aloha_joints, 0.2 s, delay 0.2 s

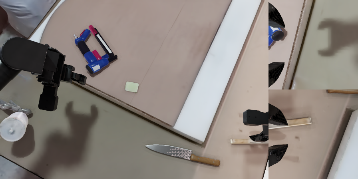R joints -14 -67 20 -101 17 18 80, 409 -438 72, 5 8 -100, 100 -2 5, 43. L joints -97 53 -96 -82 -39 -61 -53, 522 288 180, 26 0 -97, 9 100 3, 77. Camera 155 15 1042, 37 3 -93, 9 -100 0
[-1.698, 0.928, -1.676, -1.429, -0.677, -1.057, -0.934, 0.73, -0.251, -1.175, 0.342, -1.761, 0.293, 0.315, 1.404, 0.41]

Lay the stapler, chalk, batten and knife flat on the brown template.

[-1.701, 0.931, -1.674, -1.430, -0.678, -1.056, -0.934, 0.73, -0.234, -1.211, 0.367, -1.758, 0.313, 0.249, 1.403, 0.41]
